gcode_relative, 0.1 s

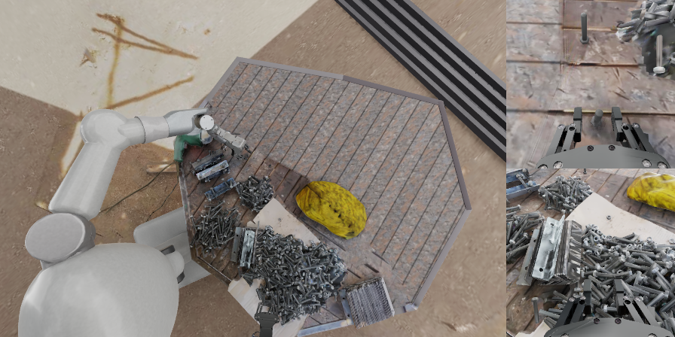R 369 -247 175, 43 77 -47, 87 -49 1, 24. L 511 331 31, 47 -63 -62, -80 -60 0, 32. Camera 474 155 970, 4 11 -99, 93 -38 0

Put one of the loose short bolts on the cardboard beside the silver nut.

T1 G91 G1 X0.0 Y0.0 Z0.0 A0.0 B0.0 C0.0 S24.0
T2 G91 G1 X0.2 Y-0.2 Z-0.5 A0.0 B0.0 C0.0 S31.7
